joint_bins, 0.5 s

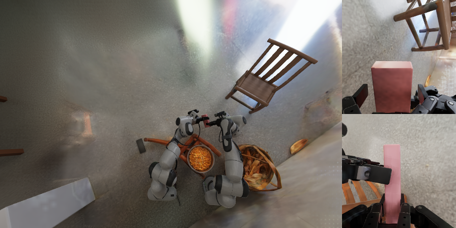R joints 12 17 -24 -99 46 102 -46, 627 -188 312, 3 62 -78, 33 -75 -58, 26. L joints 2 29 -31 -95 -49 142 5, 672 -163 307, 17 -78 -60, 5 -60 80, 88. Camera 445 82 1601, 21 8 -97, 2 -100 -8

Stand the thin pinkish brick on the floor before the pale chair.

125 143 124 124 98 148 79 1 153 103 137 108 133 99 131 254
